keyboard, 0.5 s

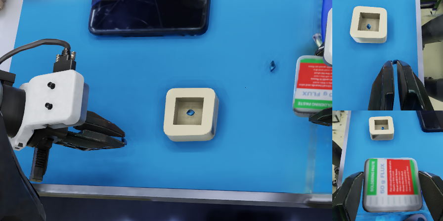R -25 629 266, -80 58 14, 17 0 98, 60. L -245 665 245, 70 71 -8, -9 -1 -100, 5. Camera 708, -25 90 37, 96 27 0

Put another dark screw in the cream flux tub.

R> x40 L> d61 f6 w22 q5 x5
